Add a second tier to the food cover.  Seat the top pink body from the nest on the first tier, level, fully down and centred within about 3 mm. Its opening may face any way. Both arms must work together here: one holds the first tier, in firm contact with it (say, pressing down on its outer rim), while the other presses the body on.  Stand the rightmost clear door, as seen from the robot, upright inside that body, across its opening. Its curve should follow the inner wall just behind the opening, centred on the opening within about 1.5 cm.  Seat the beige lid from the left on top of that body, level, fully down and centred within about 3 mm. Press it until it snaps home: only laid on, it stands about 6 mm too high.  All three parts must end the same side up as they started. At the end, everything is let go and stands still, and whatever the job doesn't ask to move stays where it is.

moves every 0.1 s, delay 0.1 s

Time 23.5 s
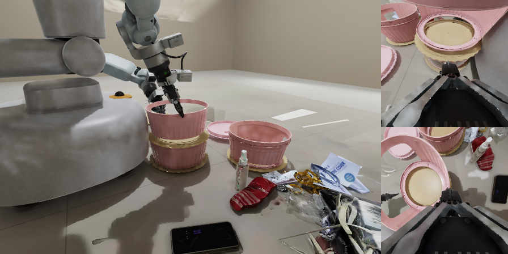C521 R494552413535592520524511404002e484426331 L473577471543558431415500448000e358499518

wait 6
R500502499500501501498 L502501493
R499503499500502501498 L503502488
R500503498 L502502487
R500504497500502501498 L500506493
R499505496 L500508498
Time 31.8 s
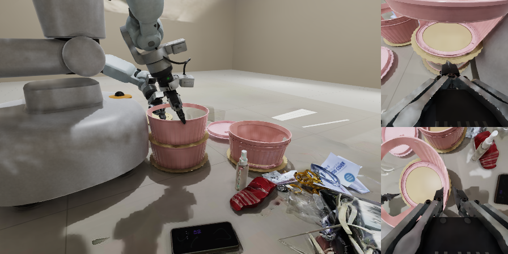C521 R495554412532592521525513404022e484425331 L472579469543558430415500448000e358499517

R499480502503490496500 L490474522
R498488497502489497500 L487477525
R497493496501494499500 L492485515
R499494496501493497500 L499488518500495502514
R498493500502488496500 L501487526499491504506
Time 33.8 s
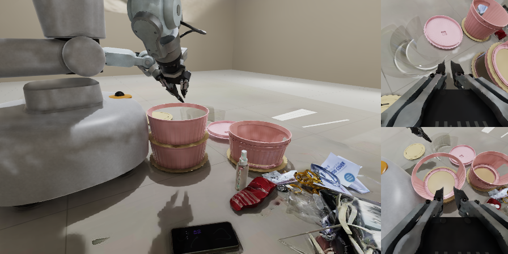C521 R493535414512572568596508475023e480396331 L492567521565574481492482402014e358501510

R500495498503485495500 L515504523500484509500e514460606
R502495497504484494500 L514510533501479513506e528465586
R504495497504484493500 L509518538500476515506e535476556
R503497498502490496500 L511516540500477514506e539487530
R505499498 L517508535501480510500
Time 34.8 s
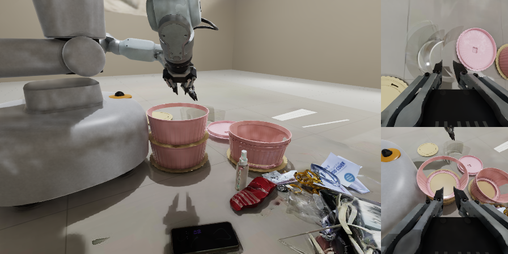C521 R493532413500567574600500501023e480396331 L508570544548587512550485414024e383493534

L513505516500490503500e526491507
L507504513501494503500
L501510505500497502500
L501511501e507492510
L500511502e506489515
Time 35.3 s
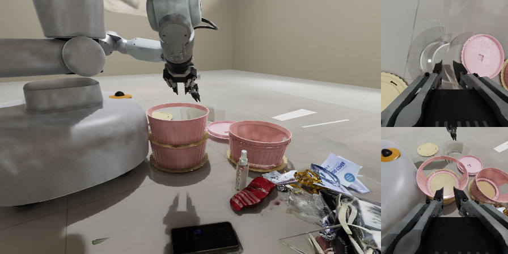C521 R493532413500567574600499501023e480396331 L512573548543589517560486421024e391491534

L500508505
L500508502501499501500
L499509502
Re496502497 L500509500e507491510
Re495502497 L499506502e506489514
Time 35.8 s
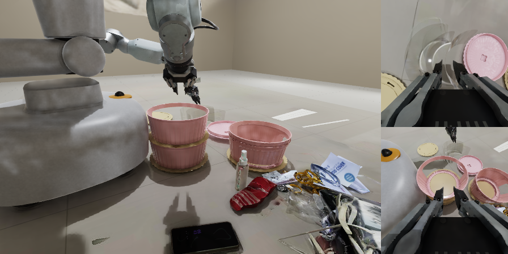C521 R493532413500567574600499501023e479396331 L512577549542589518561487422024e393489537

L499502505
R498502500
R498502499
R499502499
hold
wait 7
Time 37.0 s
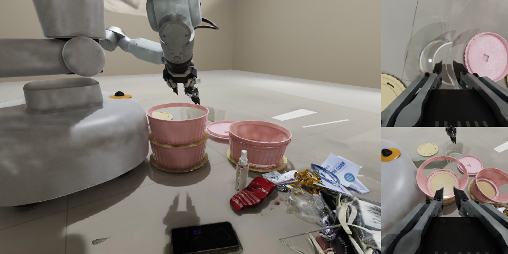C521 R493532413500567574600499501023e478397330 L512578550542589518561488422024e395486540

L503511499500502500500
L506522499500503500500
L502526501
L500524502
L499515502e509495502
L498508502e506493506
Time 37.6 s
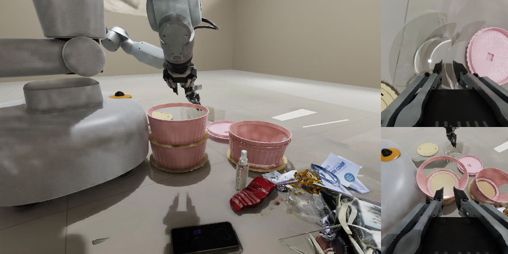C521 R493532413500567574600499501023e478397330 L514587548542589517559487420024e399486538

L499502504501501501475
L498501502500501501475
L499501501500500500484
hold
hold
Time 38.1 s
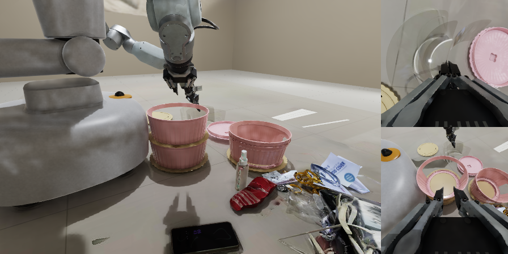C521 R493532413500567574600499501023e478397330 L515588549542589517559487420003e400485539

L498501500
L498490500
L498478500
L502461499
L504451497
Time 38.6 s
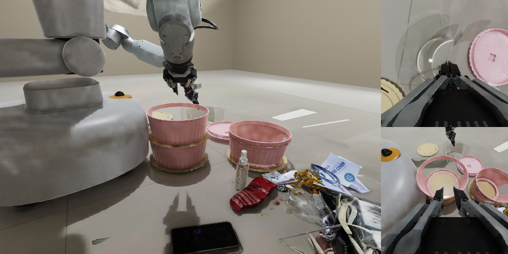C521 R493532413500567574600499501023e478397330 L513583550541590518560489420003e398484542

L506443498
L505441497e494483520
L504440496e496481522
L503440495
L499443486
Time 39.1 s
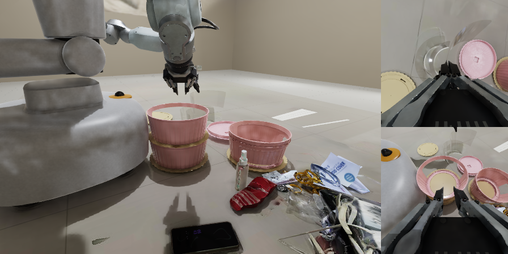C521 R493532413500567574600499501023e478397330 L513557549541590518560488421003e394477550

L496444482
L494445477e499481516
L493445477e502477519
L497466487
L501488493
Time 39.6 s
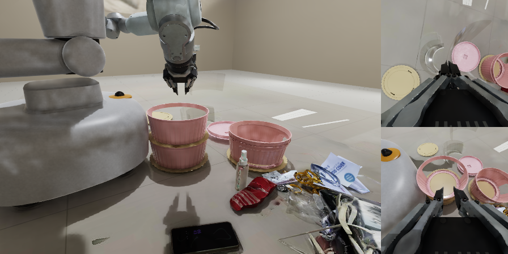C521 R493532413500567574600499501023e478397330 L510531541542589517560488421003e393470557

L498501499
hold
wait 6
L496499486500504500498
L492499471500507500498
L490499462500509500498e500490507
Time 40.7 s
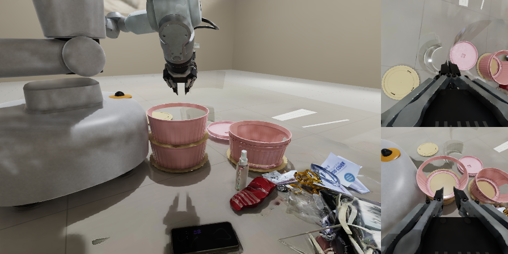C521 R493532413500567574600499501023e478397330 L508530537543589516557488419002e393469557

L494499476500506500498e503485510
L495496479500506500498
L493497472500508500498
L491498462500510500498
L494499476500506500498e505489506
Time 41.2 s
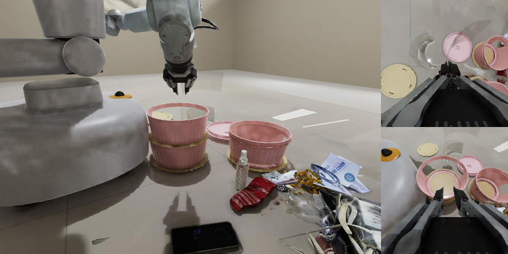C521 R493532413500567574600499501023e478397330 L504529522544589510546488412002e393466559

L494498476500506500498e507486508
L493496474501507499498
L490498462500509500498
L494499475500506500498
L495498476500506500498e508491504
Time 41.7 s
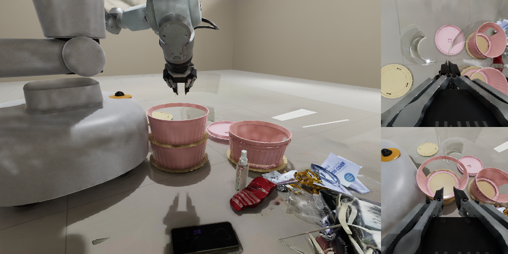C521 R493532413500567574600499501023e478397330 L500529508545589505535488407002e396464560

L492499471500508500498e510489504
L491497463500510499498
L494498476500506499498
L494498476499506500498
L492499471500507500498e513494499
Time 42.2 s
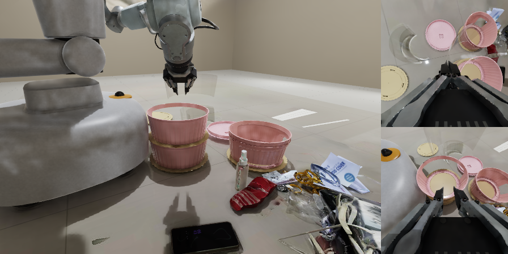C521 R493532413500567574600499501023e478397330 L497528495545589499524487404002e400462560

L490498462500509500498e517493498
L494497476500507500498
L495498478500506500498
L493499471500507500498
L490499462500510500498e518497493
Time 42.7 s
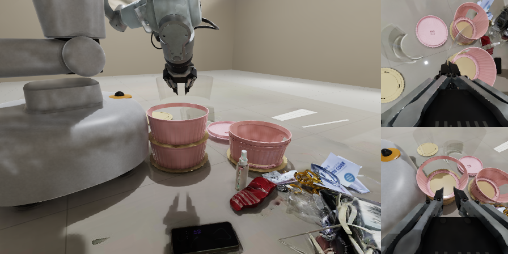C521 R493532413500567574600499501023e478397330 L493528482545589494512487402002e405461558

L493500477500506500498e514492498
L497511485500504499498
L497524485500504499498
L495521488500503501498
L498520497
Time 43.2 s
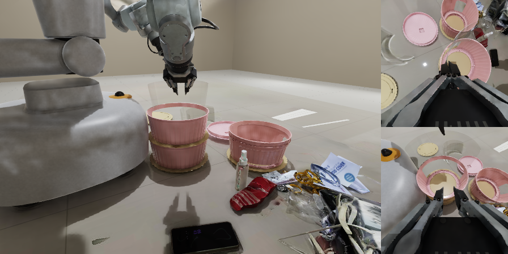C521 R493532413500567574600499501023e478397330 L489533470544589489502487401002e410462556

L502521500
L499524501
L501513501
L501510501
L501511500
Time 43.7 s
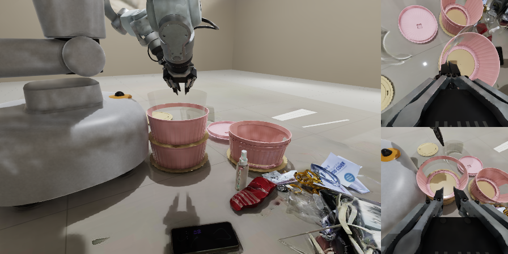C521 R493532413500567574600499501023e478397330 L489541470544589489502487401002e409465554

L500513500
L501510500
L501508500
L501508500
L501508500
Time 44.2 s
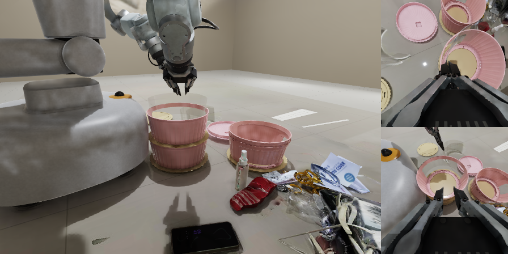C521 R493532413500567574600499501023e478397330 L489546470544589489502487401002e408467553

L501508500
L501505500
L501502500
hold
hold
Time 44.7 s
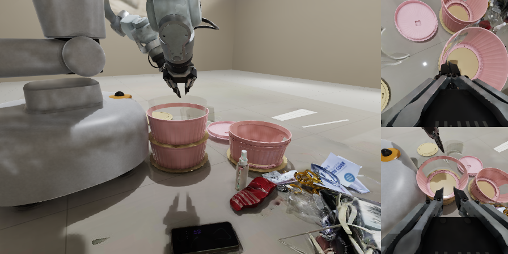C521 R493532413500567574600499501023e478397330 L489548470544589489502487401002e408468553

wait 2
L500507500
L500513501
L498517501
L500516501
L500513501
L499511501
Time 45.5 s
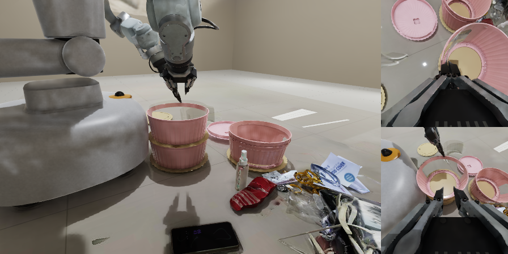C521 R493532413500567574600499501023e478397330 L490554470544589489502487401002e408469552

L499509501
L499509500
L499507501
L499504500
L499502500500500500514
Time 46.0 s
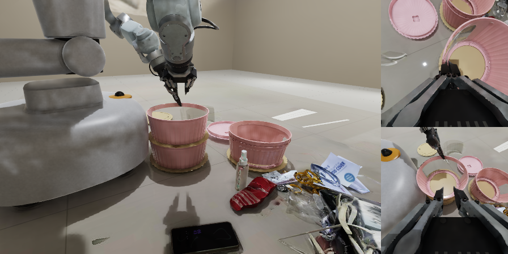C521 R493532413500567574600499501023e478397330 L490558470544589489502487401002e408470551

L500501500500500500506
hold
hold
hold
hold
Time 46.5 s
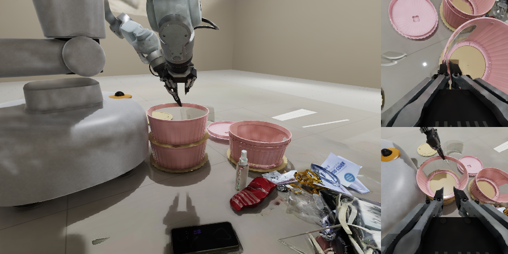C521 R493532413500567574600499501023e478397330 L490558470544589489502487401007e407470551

hold
L499495500
L499489501
L501483501e496499503
L502482502e496499503
R498506514498501500493 L497480506498498499500
R495512527497501500493 L493477512498497499500
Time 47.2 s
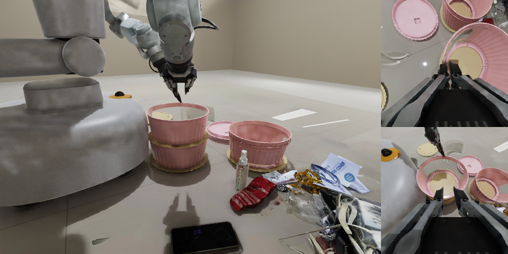C521 R493533413500568573600499500022e479398330 L489553471544589489502487401007e406469552

R491511539498500501494 L493475516498497499500
R493512537497500500491 L489481516496495498505
R494511537498500500492 L484489520495492497505
R493511537498500500495 L479495519494492498500
R495513536498500500500 L478495518493492498506
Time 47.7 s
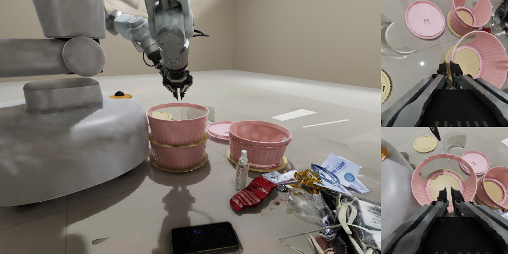C521 R490541429501573568600500499010e481410329 L483546480547587488512480403010e394465560

R495513536498499500500 L480494520494491497505e455496509
R496514533 L480494519495491498500e457496507
R498517531499500499491 L479494519494491498505
R499522528499501499491 L479493521493491497505
R500519525500500500495 L480495520494492498500
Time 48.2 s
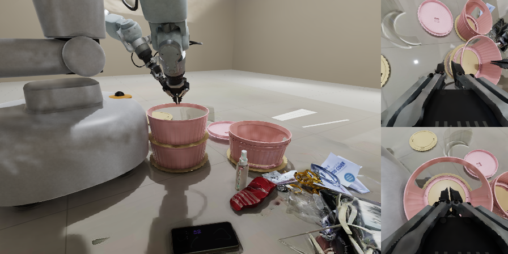C521 R488550445501576565600500499002e484429332 L472544491553584487527469409017e374462565

R501522522 L490496510497496499500
R504526522 L498497501
R503522518 L500498499
R503522516 L500498499
R503522516
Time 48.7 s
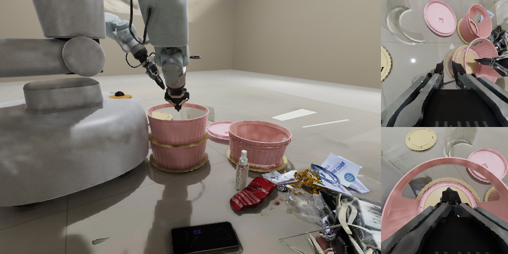C521 R488561456500576565600500499000e486446338 L468543495554583486531465412019e365458566

R502520515
R503515510
R502510509
R501507510
R501505510
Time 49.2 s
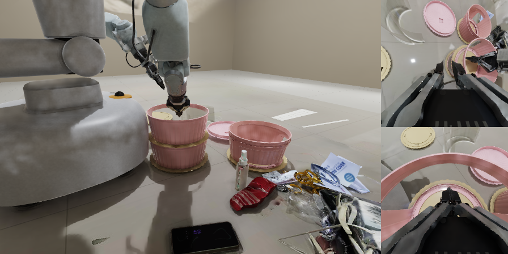C521 R488569463500576565600500499000e486455343 L468543495554583486531465412019e365458566

R502504507
R502503505
R502502505
R501501506
R501500507
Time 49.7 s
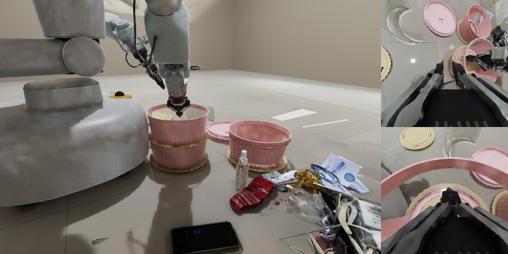C521 R488570467500576565600500499000e486458345 L468543495554583486531465412019e365458566

R501500505
R502500502
R502500500
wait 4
R501496493 L491506511498497499500
R501493486 L482511521496493498500
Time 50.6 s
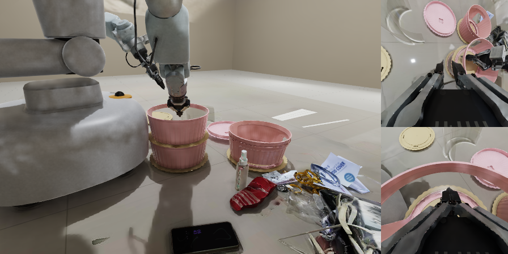C521 R489570468501576565600500499000e487459345 L468543495555582486531464412019e364457566

R499491483 L475516527495492499500
R497484482 L476516525495492499500
R497477480 L476516528495492499500
R498473479 L475516526495492499500
R497472480 L475517528495492500500
